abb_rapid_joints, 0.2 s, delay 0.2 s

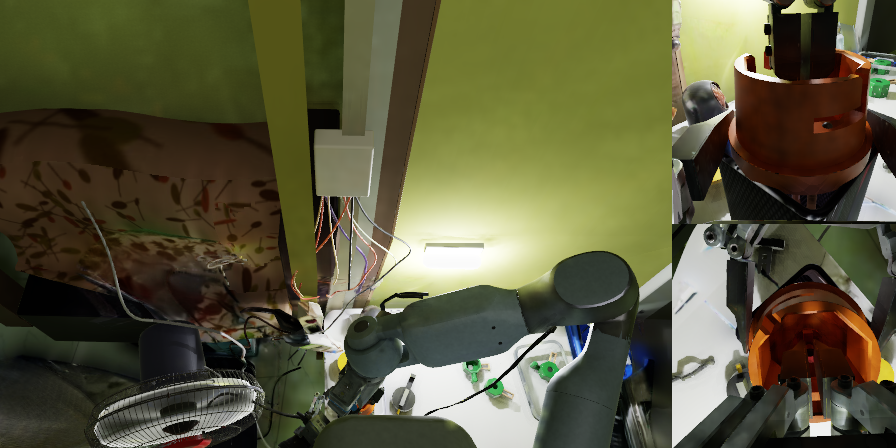R joints 37 71 -88 117 25 -35 -52, 266 12 118, -7 6 -100, 60 80 0, 6. L joints 108 -70 -21 -114 -4 -21 29, 269 9 110, 67 -74 -8, -74 -67 0, 82. Camera 15 54 1300, 49 1 -87, 2 -100 0
T_ROB_R: MoveAbsJ [37.4,70.9,-88.0,117.3,25.3,-35.1,-52.2], vmax, fine, tool0;
T_ROB_R: g_MoveTo 5.8;
T_ROB_L: MoveAbsJ [107.7,-69.8,-20.6,-113.7,-4.3,-20.6,28.8], vmax, fine, tool0;
T_ROB_L: g_MoveTo 81.8;

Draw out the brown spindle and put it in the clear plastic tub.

T_ROB_R: MoveAbsJ [41.4,70.0,-87.7,118.1,28.1,-33.6,-53.3], vmax, fine, tool0;
T_ROB_R: g_MoveTo 0.0;
T_ROB_L: g_MoveTo 41.2;
